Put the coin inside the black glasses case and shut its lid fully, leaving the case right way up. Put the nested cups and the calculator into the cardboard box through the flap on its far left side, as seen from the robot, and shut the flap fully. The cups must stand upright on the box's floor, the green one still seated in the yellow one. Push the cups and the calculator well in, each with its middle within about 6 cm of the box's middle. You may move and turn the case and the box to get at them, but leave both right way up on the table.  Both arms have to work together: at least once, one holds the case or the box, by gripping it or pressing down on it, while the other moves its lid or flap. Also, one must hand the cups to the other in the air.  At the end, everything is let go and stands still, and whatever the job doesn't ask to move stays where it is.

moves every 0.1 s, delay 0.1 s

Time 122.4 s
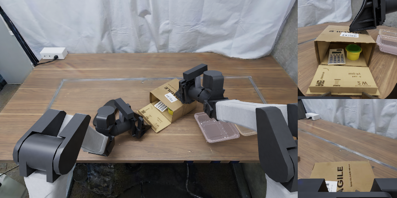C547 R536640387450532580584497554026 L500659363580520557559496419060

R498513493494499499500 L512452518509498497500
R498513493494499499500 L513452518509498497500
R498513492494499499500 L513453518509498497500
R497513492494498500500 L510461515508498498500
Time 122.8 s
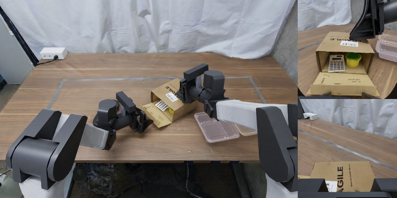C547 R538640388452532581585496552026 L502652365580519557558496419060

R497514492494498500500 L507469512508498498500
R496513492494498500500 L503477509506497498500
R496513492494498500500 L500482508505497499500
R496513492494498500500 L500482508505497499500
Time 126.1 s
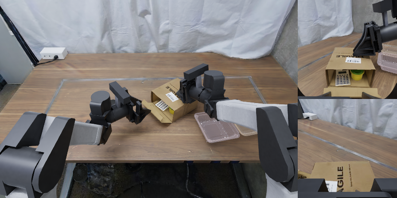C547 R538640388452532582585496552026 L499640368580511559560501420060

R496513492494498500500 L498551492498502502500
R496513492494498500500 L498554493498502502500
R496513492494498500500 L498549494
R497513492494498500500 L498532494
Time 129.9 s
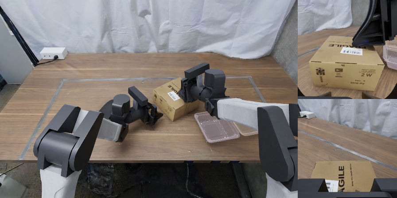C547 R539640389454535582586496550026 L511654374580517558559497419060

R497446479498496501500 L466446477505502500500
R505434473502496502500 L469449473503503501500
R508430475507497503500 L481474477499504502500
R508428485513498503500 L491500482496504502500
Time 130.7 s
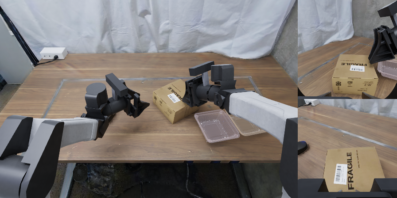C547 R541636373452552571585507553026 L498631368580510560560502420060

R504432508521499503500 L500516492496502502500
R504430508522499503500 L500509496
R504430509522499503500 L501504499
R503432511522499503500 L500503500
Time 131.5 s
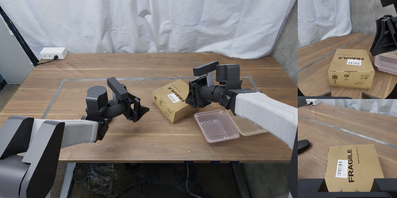C547 R543634370451553570584508553026 L498635366581514558558501419060

R500436515522499503500
R500438516522500503500
R499447516520500502500
R498460515516500502500
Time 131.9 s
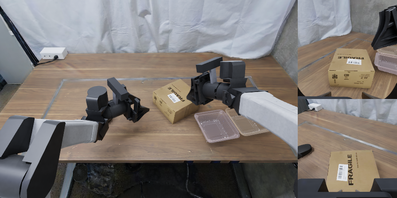C547 R544626370451547573584505554026 L498635366581514557558501419060

R498476512511500501500
R499487510506500501500
R499492507504500500500
R500494505
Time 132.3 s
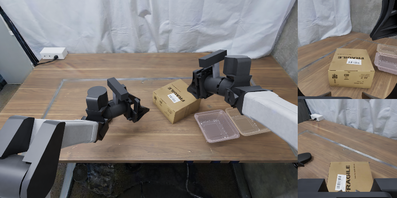C547 R544619373450539577584500554026 L498635366581514557558501419060

R500498503
R500502501
R500504500
R500504500
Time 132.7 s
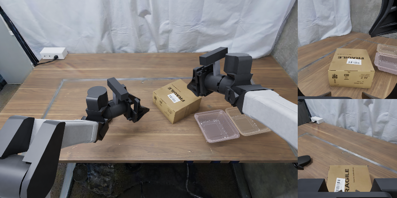C547 R543617374450536578584499554026 L498635366581514557558501419060

R500504500
R500504500
R500505499
R500505499
R500506499
R500505499
R500505499
R500505499
R500505499
R500504499
R500503499
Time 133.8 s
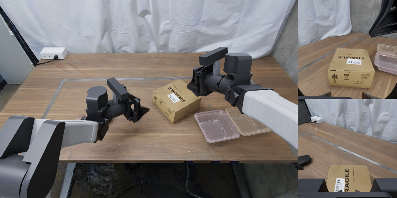C547 R543617374450537578584499554026 L498635366581514557558501419060

hold
hold
hold
hold
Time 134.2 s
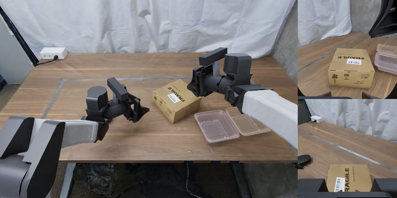C547 R543618374450537578584499554026 L498635366581514557558501419060

hold
hold
hold
hold
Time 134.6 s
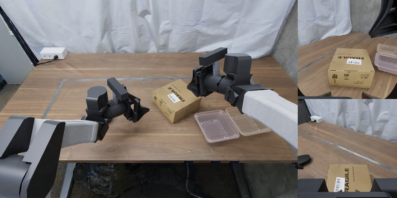C547 R544618374450537578584499554026 L498635366581514557558501419060

hold
hold
hold
hold
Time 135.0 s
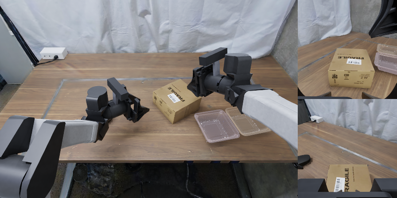C547 R544618374450537578584499554026 L498635366581514557558501419060

hold
hold
hold
hold
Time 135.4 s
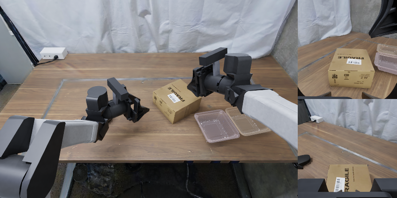C547 R544618374450537578584499554026 L498635366581514557558501419060

done
